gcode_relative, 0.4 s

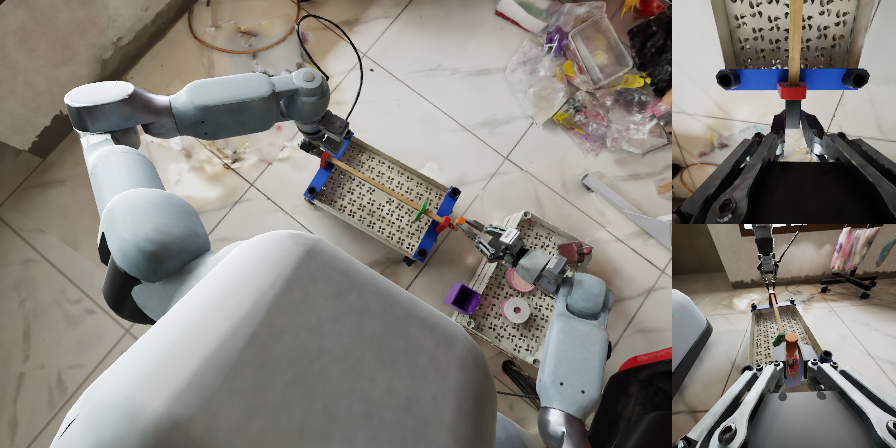R 384 -165 254, 14 90 -40, 99 -15 0, 17. L 374 256 184, 0 -2 -100, -100 -3 0, 20. Camera 91 18 1181, 14 8 -99, 52 -85 0

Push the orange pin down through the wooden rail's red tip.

T1 G91 G1 X0.2 Y0.4 Z-2.8 A-0.1 B0.1 C-0.1 S0.0
T2 G91 G1 X0.0 Y0.0 Z0.0 A0.0 B0.0 C0.0 S0.0
